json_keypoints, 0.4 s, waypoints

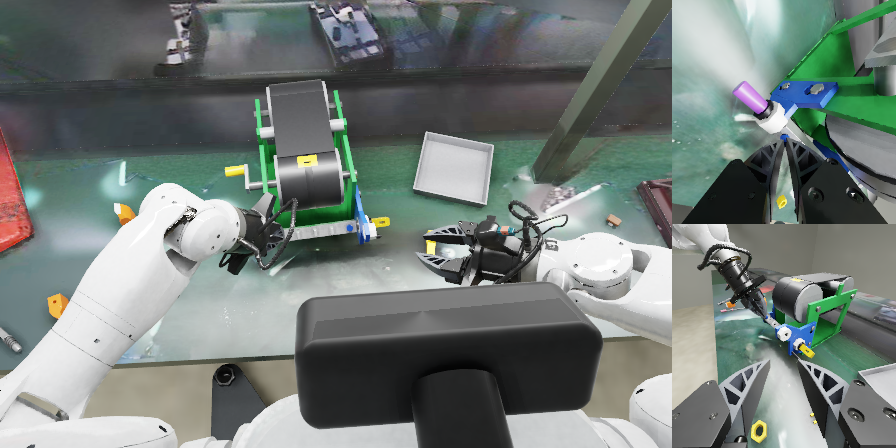R 361 -131 169, 44 79 -44, 87 -49 0, 35. L 431 132 108, 36 -39 -85, 70 -49 52, 11. Camera 11 48 872, 50 -3 -87, -5 -100 0
{"right": {"points": [307.7, -225.0, 221.0, 336.6, -117.3, 168.8, 384.5, -144.3, 168.7]}, "left": {"points": [388.4, 178.7, 210.3, 442.0, 124.3, 116.5, 420.1, 139.7, 100.2]}}

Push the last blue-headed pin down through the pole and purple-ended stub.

{"right": {"points": [307.4, -225.0, 220.9, 336.2, -117.2, 168.7, 384.6, -144.5, 168.6]}, "left": {"points": [391.4, 178.6, 206.1, 441.2, 127.2, 109.3, 427.2, 137.0, 98.9]}}
